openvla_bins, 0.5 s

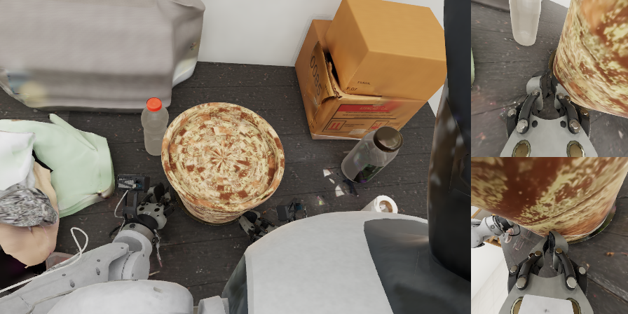R 17 153 834, -79 -49 36, 50 -20 84, 0. L -179 88 859, 20 -56 81, 97 1 -24, 0. Camera 855, 16 -52 -84

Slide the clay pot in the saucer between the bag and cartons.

126 137 130 126 128 122 0 104 146 136 120 116 128 0
